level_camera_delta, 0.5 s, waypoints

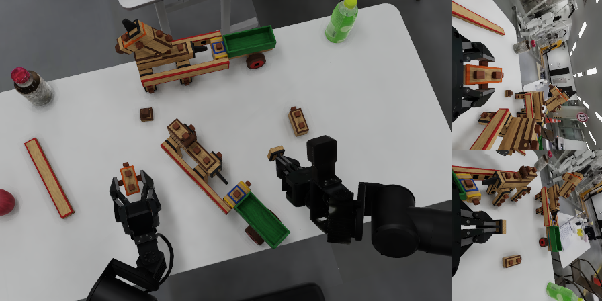R 125 902 229, -39 67 63, 92 22 34, 6. L -219 946 204, -33 28 90, 94 15 30, 54. Camera 1045, 0 96 28, 100 0 0

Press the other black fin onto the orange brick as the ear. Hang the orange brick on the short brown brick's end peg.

R337417434463478520494 L544418502540511553459
